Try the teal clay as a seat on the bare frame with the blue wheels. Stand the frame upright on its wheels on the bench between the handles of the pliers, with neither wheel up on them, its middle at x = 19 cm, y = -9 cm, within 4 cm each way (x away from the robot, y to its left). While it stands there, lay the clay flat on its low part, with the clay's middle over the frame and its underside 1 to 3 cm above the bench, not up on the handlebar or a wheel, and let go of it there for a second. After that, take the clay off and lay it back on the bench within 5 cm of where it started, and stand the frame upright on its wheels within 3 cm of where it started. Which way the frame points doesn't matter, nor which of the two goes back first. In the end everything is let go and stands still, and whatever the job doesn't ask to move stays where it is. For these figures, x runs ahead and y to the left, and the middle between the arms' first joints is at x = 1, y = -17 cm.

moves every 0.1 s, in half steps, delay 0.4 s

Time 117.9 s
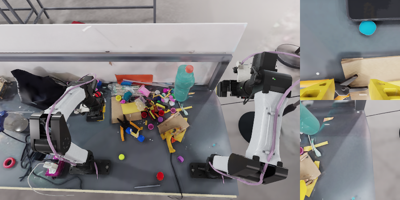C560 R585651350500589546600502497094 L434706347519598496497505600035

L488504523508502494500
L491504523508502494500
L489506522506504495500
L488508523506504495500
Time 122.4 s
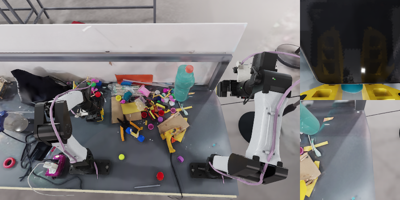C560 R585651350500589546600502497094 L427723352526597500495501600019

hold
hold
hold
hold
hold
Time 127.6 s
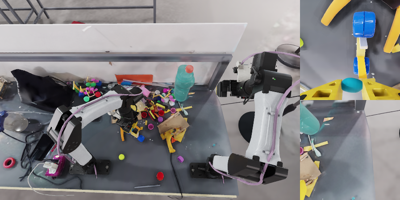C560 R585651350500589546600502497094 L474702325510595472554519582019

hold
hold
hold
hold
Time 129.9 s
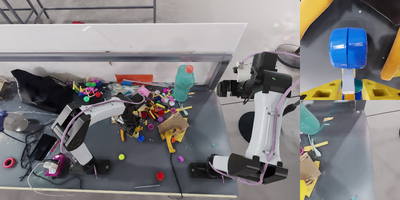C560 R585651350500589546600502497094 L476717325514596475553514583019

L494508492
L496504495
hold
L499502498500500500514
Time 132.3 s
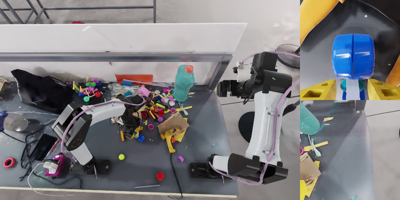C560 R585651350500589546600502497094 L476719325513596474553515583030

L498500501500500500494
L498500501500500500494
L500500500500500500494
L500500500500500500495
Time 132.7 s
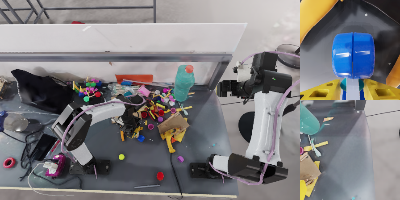C560 R585651350500589546600502497094 L476719324514596474553515583022

L500500500500500500495
L500500500500500500507
hold
hold
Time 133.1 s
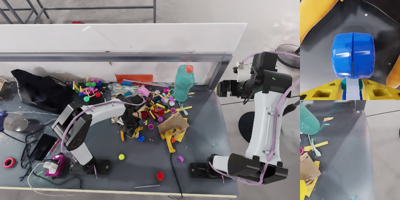C560 R585651350500589546600502497094 L476719324514596474553515583019

hold
L500490503
L500480503
L502462506
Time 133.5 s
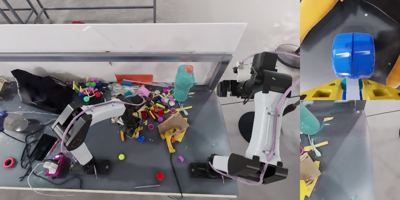C560 R585651350500589546600502497094 L476719324514596474553515583019

L506444508
L510412512
L507390512
L480390519502492499500
L452402524502484499500
L424444527501476502500
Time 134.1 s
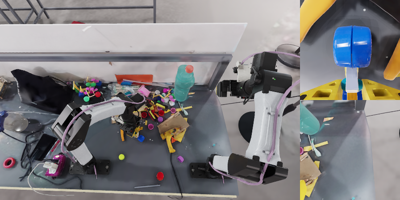C560 R585651350500589546600502497094 L477715325513596473553516583019

L414472527503476500500
L415492529504476499500
L440498516504486499500
L445500522507486499500
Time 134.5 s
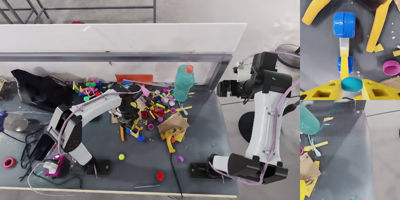C560 R585651350500589546600502497094 L475702331517596476548513587019

L440500531512484498500
L427502540513478497500
L443498534514484499500
L447500536514486499500
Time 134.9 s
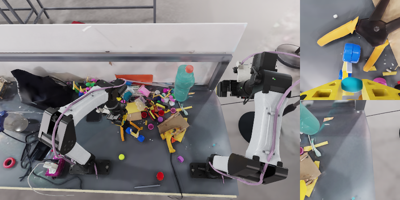C560 R585651350500589546600502497094 L462701335520595478534514593019

L441502538516484500500
L425504544516476500500
L443500534514484501500
L446502534514486501500
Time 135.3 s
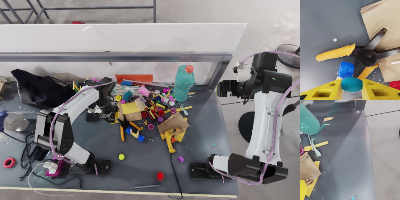C560 R585651350500589546600502497094 L453703339523596482522513597019

L441506538514484501500
L425512544514478501500
L429532540513480503500
L449548532511488504500
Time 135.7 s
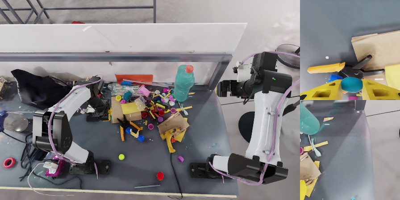C560 R585651350500589546600502497094 L443705344526596488510510599019

L468552524508494504500
L481548521508498504500
L487540521508500504500
L490536519508500504500
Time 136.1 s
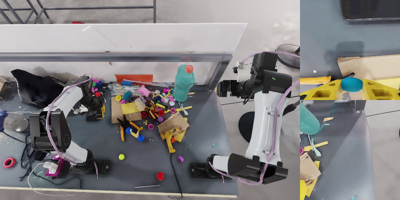C560 R585651350500589546600502497094 L433708349527596496497505600019

L490528516507500505500
L491524515507500505500
L490520513505500503500
L492520509
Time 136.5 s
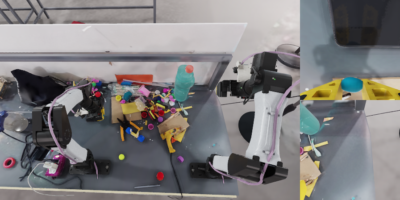C560 R585651350500589546600502497094 L431716349527596497495505600019

L492520509
L491520508
L491516508
L491510508
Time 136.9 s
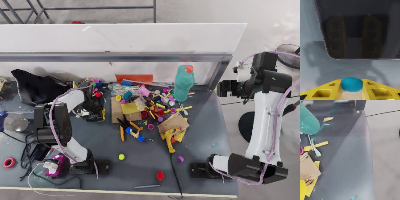C560 R585651350500589546600502497094 L431720350527596498495504600019

L491506508
L492504506
L491504505
L493502504
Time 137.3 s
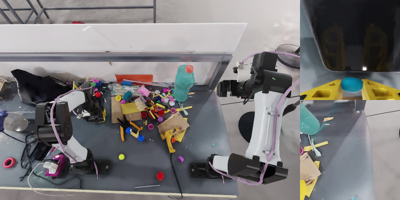C560 R585651350500589546600502497094 L430722350527596498495504600019

L493502504
L497502503
L497500503
L497500503501502502514
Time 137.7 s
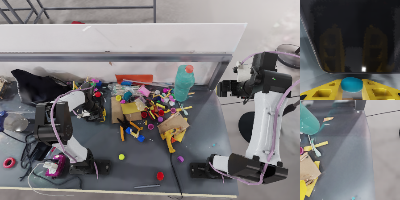C560 R585651350500589546600502497094 L430723351527596499495503600019

L498500501501502502514
L498500504501500502508
L498500510
L497500513507500502500
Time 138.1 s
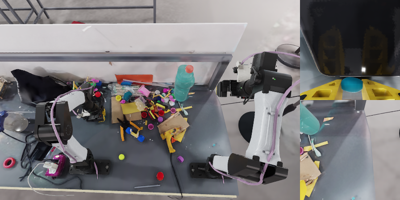C560 R585651350500589546600502497094 L430723351527596499495503600021

L497500513507500502500
L497488513507500502500
L497476513507500502500
L500442513507500502500
L503408510507500502500
L520390499505506506500
L537392482502512509500
L558424457494522515500
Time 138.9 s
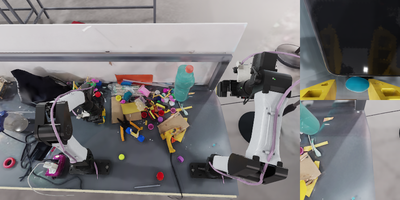C560 R585651350500589546600502497094 L430723350527596497495505600031

L571448444491526520500
L550466454492518519500
L549468459497516521506
L550468464501518523506
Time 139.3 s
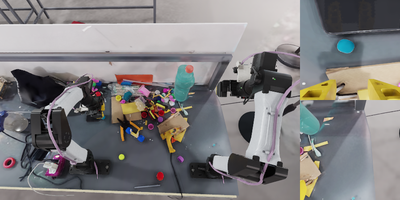C560 R585651350500589546600502497094 L433709352524597500501499600031

L550468469504516520500
L557468466507518521500
L557468466508518522500
L548470471507516521500
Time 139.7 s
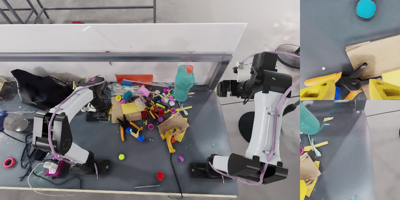C560 R585651350500589546600502497094 L443706344514599492517506598035

L553470470507518521500
L551474468506518523500
L546480470505516522500
L543482470505514519506
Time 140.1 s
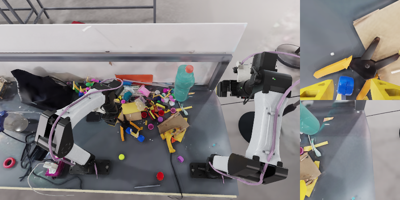C560 R585651350500589546600502497094 L454704338502600492532507594037

L529484476505510519506
L524484482506508516500
L521484485504506515500
L517484486505504512500
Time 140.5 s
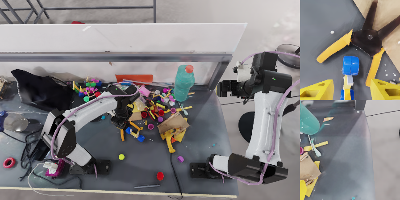C560 R585651350500589546600502497094 L465702333493600495545508589038

L511486488503502510500
L508486488505502509500
L510486490505504509500
L512486490505504509500
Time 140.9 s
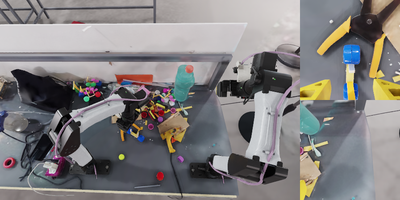C560 R585651350500589546600502497094 L470701331486599498550509586042

L512486490504504507500
L506488492502502506500
L501488494502498506500
L497488497502498506500
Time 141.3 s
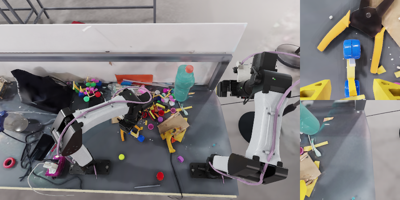C560 R585651350500589546600502497094 L472701329483599500553509584042

L497488497
L497488497
L499488496
L499490496
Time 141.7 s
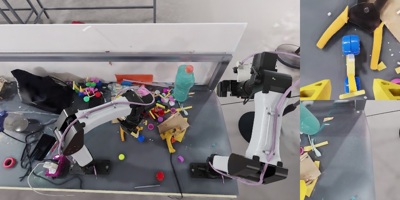C560 R585651350500589546600502497094 L473701329482598501555510583042

L497494497
L496498498
hold
hold
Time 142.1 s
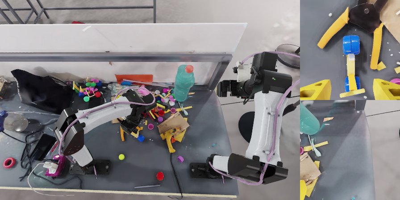C560 R585651350500589546600502497094 L474700329481598501554510583042

hold
hold
L498510504
L492520506
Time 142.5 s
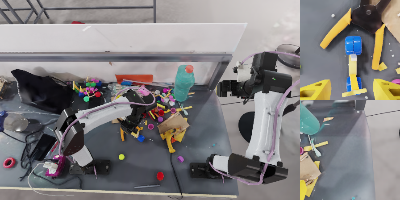C560 R585651350500589546600502497094 L473699328479598501554510584042

L483546511
L475568513
L476564515
L488556517503502495500
L498550517504504492500
L499548514502504493500
L496544511502504496500
